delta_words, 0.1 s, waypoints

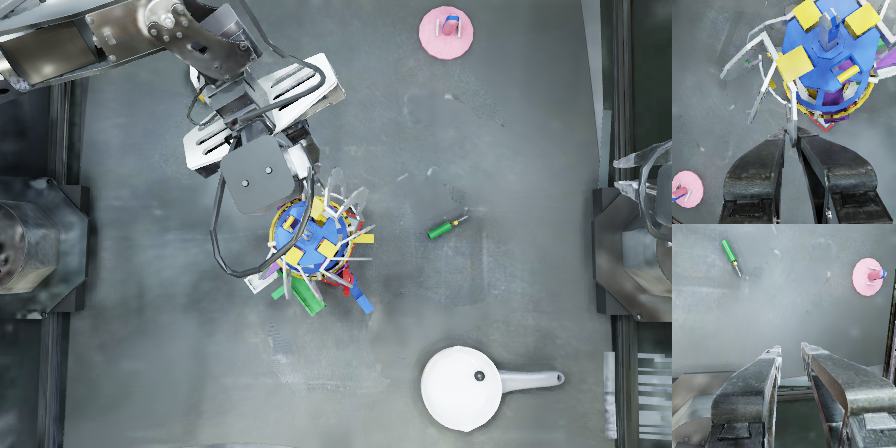R 296 474 78, -41 89 19, -10 -25 96, 14. L -29 486 86, 40 83 -39, -87 22 -44, 2. Camera 721, 0 100 6, 100 0 0

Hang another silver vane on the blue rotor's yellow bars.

R away 1 tipaway 0 open 1 L right 2 up 1 near 1 tipaway 1 tipleft 2 close 2
